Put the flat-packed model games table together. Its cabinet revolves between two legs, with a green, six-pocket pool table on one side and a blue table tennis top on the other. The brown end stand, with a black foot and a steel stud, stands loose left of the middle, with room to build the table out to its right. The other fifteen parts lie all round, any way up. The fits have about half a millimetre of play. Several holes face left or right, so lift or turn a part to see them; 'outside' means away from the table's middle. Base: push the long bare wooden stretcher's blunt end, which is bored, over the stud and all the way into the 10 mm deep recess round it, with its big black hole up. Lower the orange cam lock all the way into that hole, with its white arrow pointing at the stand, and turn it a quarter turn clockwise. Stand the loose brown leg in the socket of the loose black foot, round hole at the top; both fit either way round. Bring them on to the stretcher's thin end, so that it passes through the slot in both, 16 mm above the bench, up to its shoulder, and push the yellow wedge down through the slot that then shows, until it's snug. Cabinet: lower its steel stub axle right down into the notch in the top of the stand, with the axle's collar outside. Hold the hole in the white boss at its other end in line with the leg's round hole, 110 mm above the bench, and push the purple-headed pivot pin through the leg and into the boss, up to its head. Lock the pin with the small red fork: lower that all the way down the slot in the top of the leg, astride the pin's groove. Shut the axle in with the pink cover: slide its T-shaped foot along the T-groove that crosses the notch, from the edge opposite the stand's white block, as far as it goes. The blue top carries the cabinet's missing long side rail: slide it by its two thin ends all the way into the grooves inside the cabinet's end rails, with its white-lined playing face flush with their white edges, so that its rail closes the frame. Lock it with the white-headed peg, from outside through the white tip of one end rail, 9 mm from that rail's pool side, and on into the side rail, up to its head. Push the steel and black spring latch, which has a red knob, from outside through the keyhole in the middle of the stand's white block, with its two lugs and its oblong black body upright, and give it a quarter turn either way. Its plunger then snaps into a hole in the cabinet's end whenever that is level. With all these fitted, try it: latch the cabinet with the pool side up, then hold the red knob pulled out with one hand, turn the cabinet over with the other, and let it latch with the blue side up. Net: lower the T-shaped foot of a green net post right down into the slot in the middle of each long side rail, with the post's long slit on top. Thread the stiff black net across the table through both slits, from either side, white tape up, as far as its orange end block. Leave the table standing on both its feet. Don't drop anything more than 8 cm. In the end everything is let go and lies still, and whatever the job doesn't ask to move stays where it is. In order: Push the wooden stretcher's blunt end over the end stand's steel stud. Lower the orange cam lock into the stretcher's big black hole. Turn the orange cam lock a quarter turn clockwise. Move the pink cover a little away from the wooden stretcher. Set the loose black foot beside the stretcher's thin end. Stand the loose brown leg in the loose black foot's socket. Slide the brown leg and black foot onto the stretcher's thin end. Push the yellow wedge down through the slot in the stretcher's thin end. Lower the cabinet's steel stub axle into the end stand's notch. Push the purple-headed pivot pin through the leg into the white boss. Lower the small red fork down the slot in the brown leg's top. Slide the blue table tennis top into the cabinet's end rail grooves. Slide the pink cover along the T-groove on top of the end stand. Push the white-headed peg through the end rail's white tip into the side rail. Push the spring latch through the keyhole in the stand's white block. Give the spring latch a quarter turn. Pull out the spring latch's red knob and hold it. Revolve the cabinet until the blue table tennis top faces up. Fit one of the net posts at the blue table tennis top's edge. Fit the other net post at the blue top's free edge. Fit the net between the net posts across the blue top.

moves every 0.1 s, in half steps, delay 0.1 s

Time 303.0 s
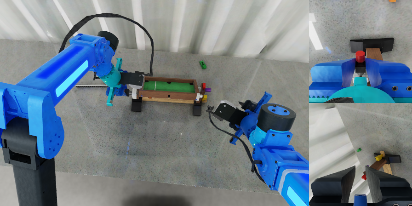C568 R563644307503563577460572443019 L472662326527596495514501599018

hold
L504500498
L508500498
L512500497
L512500497498498500490
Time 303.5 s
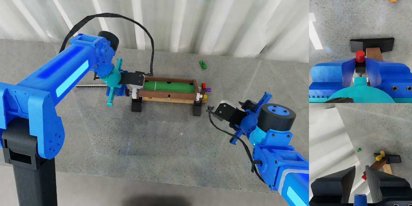C568 R563644307503563577460572443019 L473662326527596495514501599018

L508500498
L504500498
hold
hold
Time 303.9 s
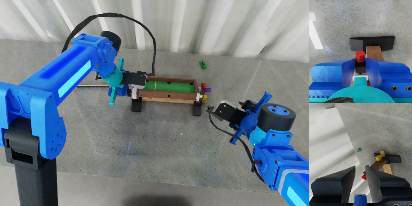C568 R563644307503563577460572443019 L474662326527596495513502599018

L504500498
L508500498
L510500498
L512500497498500502490
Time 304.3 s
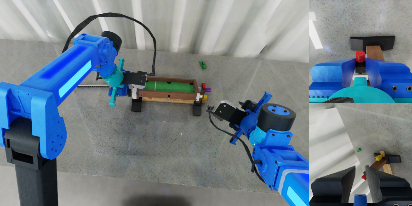C568 R563644307503563577460572443019 L475662326527596495513502599018

L508500500
hold
hold
hold
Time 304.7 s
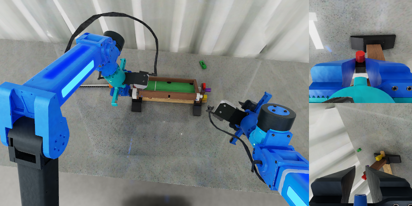C568 R563644307503563577460572443019 L476662326526596494513503599018

hold
L502500500516500497490
L502500502530500495490
L504500504540500496490
L504500506540500498490
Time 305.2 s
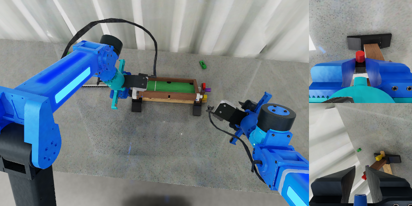C568 R563644307503563577460572443019 L476662326528595509512487598018

L502498506540500498490
L502498506542500496490
L502498506542502496490
L500498506542502498490
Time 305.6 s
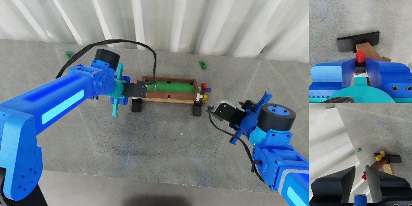C568 R563644307503563577460572443019 L476662326530591530511466593018

L500498506542500498490
L500498506542500498490
L500496506542502498490
L500496506542502500490
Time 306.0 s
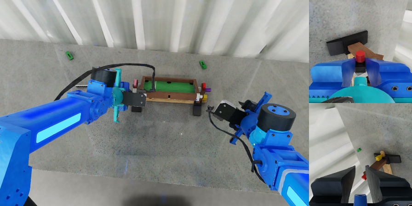C568 R563644307503563577460572443019 L476662326532579552509443582018

L500496504544500500490
L500498504544500500490
L500496504528500501490
L498498502512500501490
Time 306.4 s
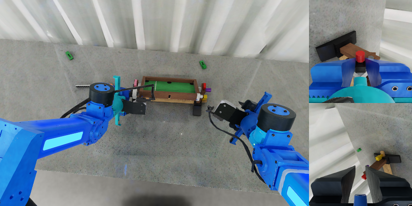C568 R563644307503563577460572443019 L476662327534562571509423564018

hold
hold
hold
L498500500502500502514
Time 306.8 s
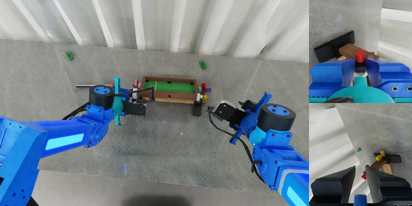C568 R563644307503563577460572443019 L476662327534562571509423563018

L498500500502500502509
L498500500500498502506
L494496504
L494496504
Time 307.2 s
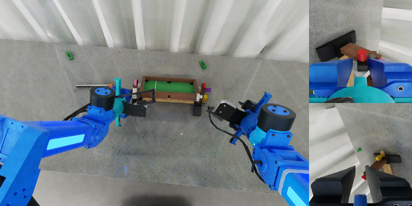C568 R563644307503563577460572443019 L476662326534563570510423563027

L496494504
L496496504
L498496504
L498496502
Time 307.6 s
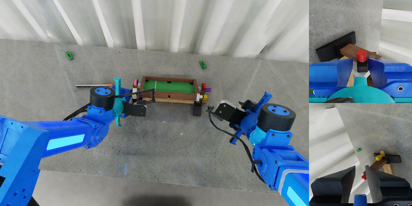C568 R563644307503563577460572443019 L476662326533562571510423563027

hold
hold
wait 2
L493490486
L489480474
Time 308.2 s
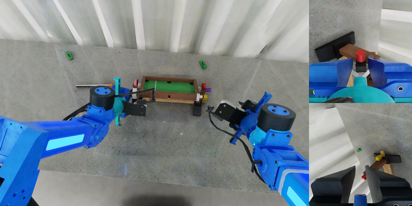C568 R563644307503563577460572443019 L476661326533562571510423563027

L467476467500514490500
L448476466497526480500
L438476467497544468500
L444474462498556460500
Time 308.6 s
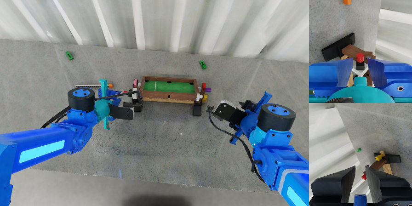C568 R563644307503563577460572443019 L467657322543559568507423563027

L467484469498564456500
L489494478498566454500
L522510491496564454500
L540518502496558456500
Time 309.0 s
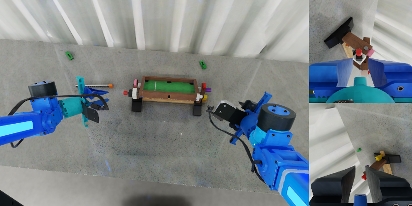C568 R563644307503563577460572443019 L459654320578543546508421561027

L550522510498548462500
L550520508497540468500
L544516508497532474500
L538514506495524478500
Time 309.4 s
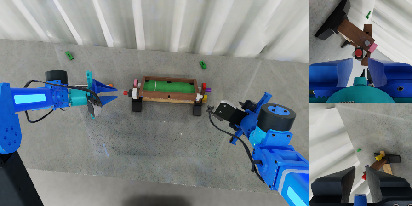C568 R563644307503563577460572443019 L468659325595523518508420559027

L524508497497514486500
L512504491498506492500
L504500492498502494500
L502500494
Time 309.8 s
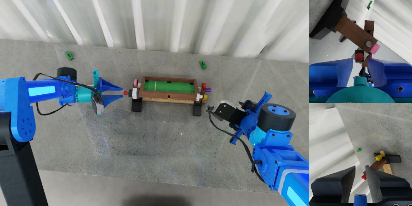C568 R563644307503563577460572443019 L471660326597519513508420559027

L502502494
L502502494
L502502496
hold
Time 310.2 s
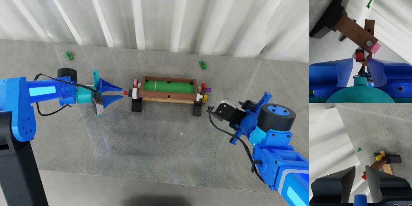C568 R563644307503563577460572443019 L471660325598518512507420560027

hold
hold
hold
L508502500
L514504501498500498500
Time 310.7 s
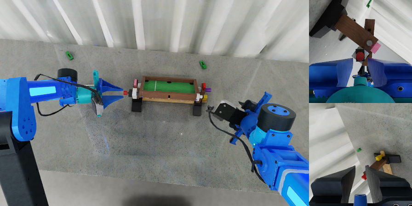C568 R563644307503563577460572443019 L471660325598517512507420560027

L522502503
L520500505
L518498507
L514496507
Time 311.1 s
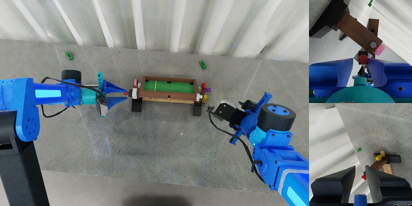C568 R563644307503563577460572443019 L474661325598516512506421561027

L514496507
L516498507
L514498507
L508498506
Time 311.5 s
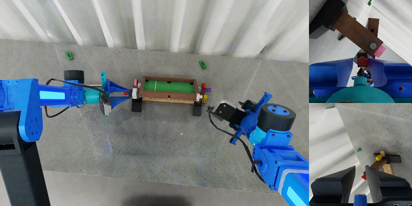C568 R563644307503563577460572443019 L478661325598515511505421561027

L500498506
L498498506
L500498506
L498498506
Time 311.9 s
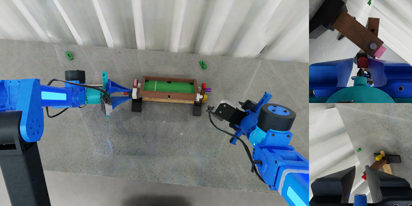C568 R563644307503563577460572443019 L478661325598516512505421561027

L500498504
hold
hold
hold
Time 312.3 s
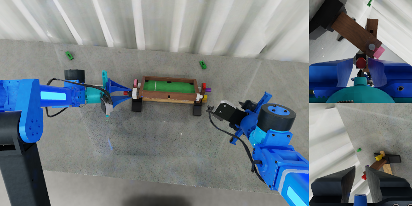C568 R563644307503563577460572443019 L478661326598517512506421561027

L500500500500502500482
L500500500500502500482
L500500500500500500491
L500502500500500498492
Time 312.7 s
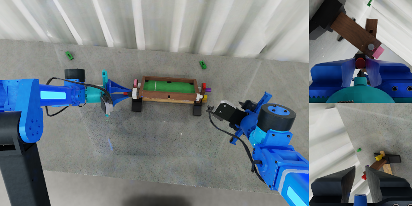C568 R563644307503563577460572443019 L478661326598517512506421561018

L500502498498500498492
hold
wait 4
L502500500512500499490
L502498500526500499490
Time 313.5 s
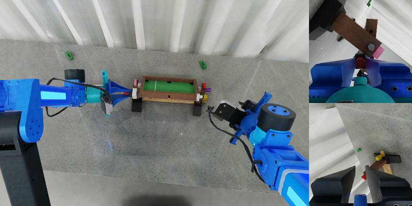C568 R563644307503563577460572443019 L478661326598516512506420560018

L502500500534500499490
L502498502534500499490
L502498500534500499490
L502500500534500499490
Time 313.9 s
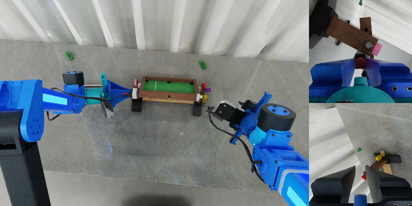C568 R563644307503563577460572443019 L478661326598512515504410544018

L502500500536500496490
L502498500536500496490
L502498500534500499490
L502498502534500499490
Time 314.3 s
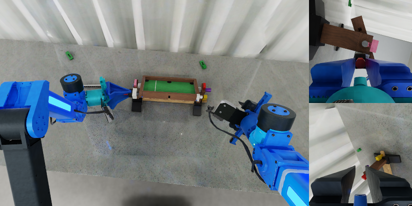C568 R563644307503563577460572443019 L478661326598506517503403522018

L502498502534500497490
L502498502534498497490
L502498502522496499490
L502498502508496500490
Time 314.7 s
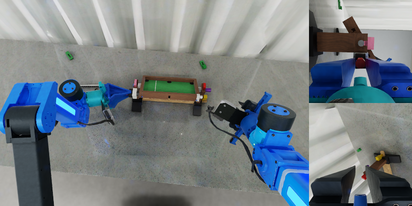C568 R563644307503563577460572443019 L478661326599501517501400501018

hold
hold
L502498502500498500514
L502498502500498500509
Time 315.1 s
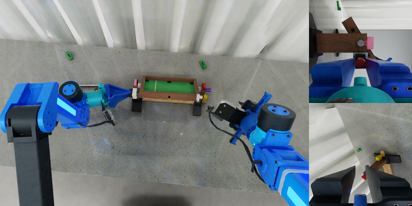C568 R563644307503563577460572443019 L478661326598501518501400500019

L502498502500498500506
hold
L498498504
hold
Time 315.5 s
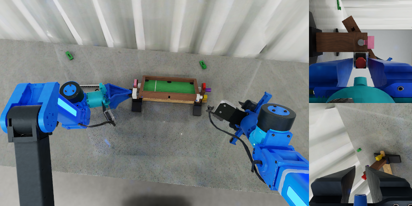C568 R563644307503563577460572443019 L478661326598501518501400500027

hold
hold
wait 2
R482500509488494501481 L480500497
R465502518476488503481 L460500492
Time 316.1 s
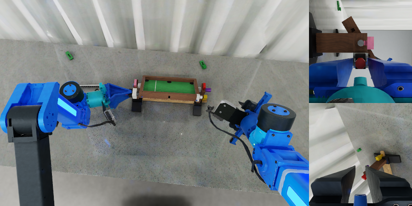C568 R563644307503564577460571442013 L478661326598501518501400500027

R441504527462480506492 L468500493482490507500
R427512525450474506500 L490502496466482511500
R405514530436466509500 L506508502449470518500
R393518529426462511500 L506518502441462521500
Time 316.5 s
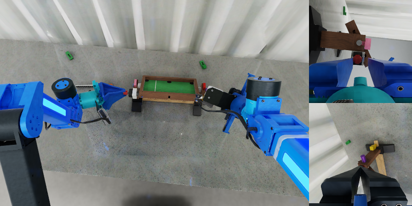C568 R551643315492580560467555423000 L473659326596508527504401515027

R389518525422460511500 L506512504439460523500
R395518517422460509500 L504512506437460521500
R420530504440470507500 L502512502445464516500
R445544486456480506500 L500514500453470514500
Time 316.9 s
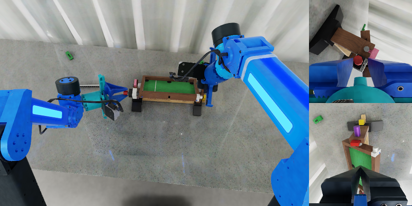C568 R531644325477595519486516402000 L474660327584534542509414551027

R469550485474492503500 L500512498462478510500
R482550491488496503500 L502506498470482507500
R490532494 L502502500482490505500
R494516496 L504500500492496502500
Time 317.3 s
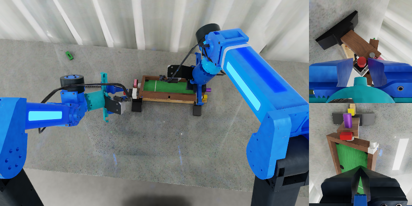C568 R526652324475597504492502400000 L474662327574551544506430571027

R496508494 L502498500
R498508494 L504498500
R498508494 L504498500
R498506494 L504496500
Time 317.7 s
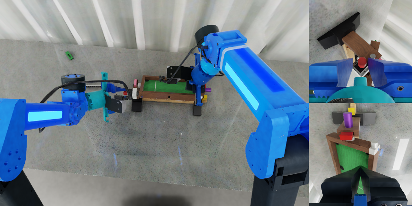C568 R525653324474597504492502400000 L474663327573552544506431572027

R498506494 L504496500
R500504496 L502496500
R500502498 L502498500
hold
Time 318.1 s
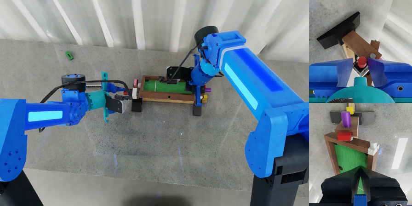C568 R525653324474596503492501400000 L474662327574552544506431572027

hold
hold
hold
L500498502502502500480
L500500502502502500480
